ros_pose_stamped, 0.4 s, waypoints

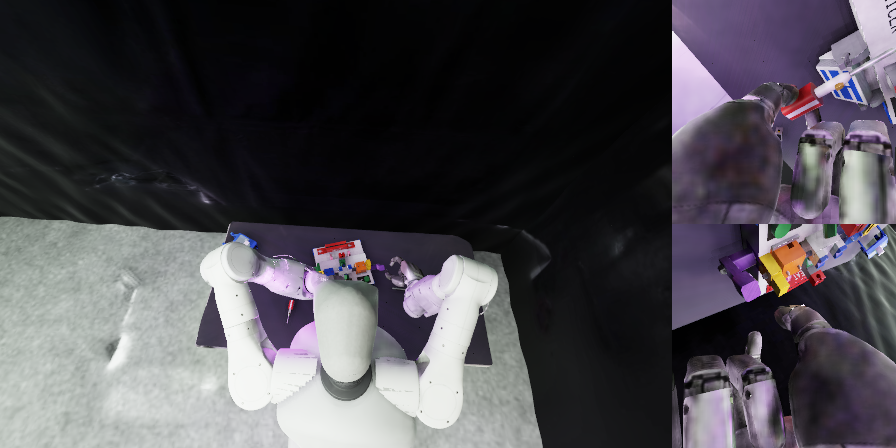R 461 -169 150, 37 60 -71, -86 51 -2, 26, tips -39 -77 198, -35 -109 197, -18 -75 99, 1 -78 91, 19 -87 80. L 312 26 114, -1 -4 -100, 46 -89 3, 16, tips -40 84 194, -40 109 195, -17 75 101, 3 76 93, 21 82 84. Camera -86 36 1324, 53 2 -85, 8 -100 2
right_pose: {position: {x: 0.4607, y: -0.1685, z: 0.1505}, orientation: {x: -0.459, y: 0.802, z: 0.180, w: 0.336}}
right_gripper: {position: 0.0259}
right_thumb: {thumb_x: -0.0389, thumb_y: -0.0774, thumb_z: 0.1985}
right_index: {index_x: -0.0351, index_y: -0.1092, index_z: 0.1967}
right_middle: {middle_x: -0.0176, middle_y: -0.0747, middle_z: 0.0989}
right_ring: {ring_x: 0.0011, ring_y: -0.0783, ring_z: 0.0905}
right_little: {little_x: 0.0193, little_y: -0.0868, little_z: 0.0801}
left_pose: {position: {x: 0.3121, y: 0.0256, z: 0.1139}, orientation: {x: 0.972, y: 0.235, z: -0.009, w: 0.017}}
left_gripper: {position: 0.0158}
left_thumb: {thumb_x: -0.0402, thumb_y: 0.0838, thumb_z: 0.1941}
left_index: {index_x: -0.0400, index_y: 0.1087, index_z: 0.1952}
left_middle: {middle_x: -0.0166, middle_y: 0.0748, middle_z: 0.1008}
left_ring: {ring_x: 0.0028, ring_y: 0.0755, ring_z: 0.0927}
left_little: {little_x: 0.0206, little_y: 0.0825, little_z: 0.0841}

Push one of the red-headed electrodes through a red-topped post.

right_pose: {position: {x: 0.4606, y: -0.1685, z: 0.1504}, orientation: {x: -0.459, y: 0.803, z: 0.180, w: 0.336}}
right_gripper: {position: 0.0270}
right_thumb: {thumb_x: -0.0389, thumb_y: -0.0775, thumb_z: 0.1985}
right_index: {index_x: -0.0348, index_y: -0.1083, index_z: 0.1963}
left_pose: {position: {x: 0.3062, y: -0.0181, z: 0.1114}, orientation: {x: 0.982, y: 0.191, z: -0.001, w: 0.014}}
left_gripper: {position: 0.0119}
left_thumb: {thumb_x: -0.0402, thumb_y: 0.0837, thumb_z: 0.1941}
